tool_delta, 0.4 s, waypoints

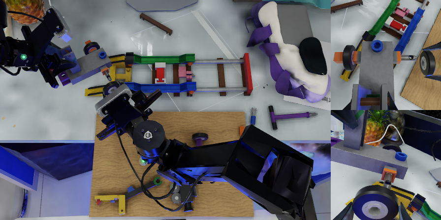R -111 734 343, -54 10 83, 79 -26 55, 39. L -202 681 394, 64 70 30, 50 -9 -86, 22. Camera 855, 1 93 37, 100 -1 0

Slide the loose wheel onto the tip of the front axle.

R504509501494501502461 L500500500500500500478
